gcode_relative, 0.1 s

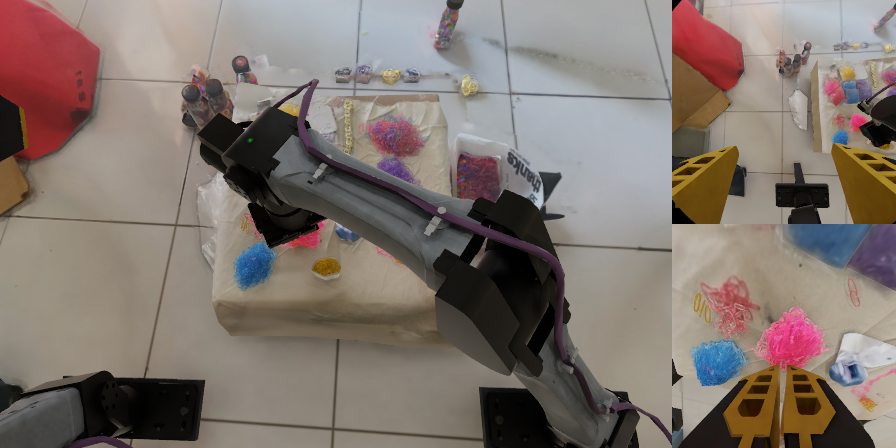R 267 74 38, -1 -2 -100, 43 -90 1, 3. L 274 356 312, 50 2 -87, 0 -100 -2, 93. Camera 89 1 610, 31 2 -95, 2 -100 -1

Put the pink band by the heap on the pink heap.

T1 G91 G1 X0.0 Y0.0 Z0.0 A0.0 B0.0 C0.0 S0.0
T2 G91 G1 X0.0 Y0.0 Z0.0 A0.0 B0.0 C0.0 S93.0
